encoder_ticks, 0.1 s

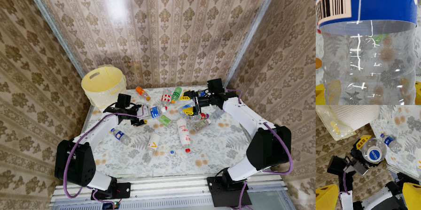R joints 8 93 77 -35 -63 64, 354 -105 268, 16 92 -35, -42 -26 -87, 71. L joints -16 90 67 -31 27 63, 361 120 170, 36 -59 -72, -93 -14 -35, 62. Camera -78 39 823, 62 -1 -78, -5 -100 -3
2142,3103,2923,1655,1331,2782,71,1862,3068,2809,1694,2356,2767,62

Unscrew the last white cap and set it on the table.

2165,3117,2917,1715,1353,2883,72,1872,3128,2900,1646,2419,2835,21
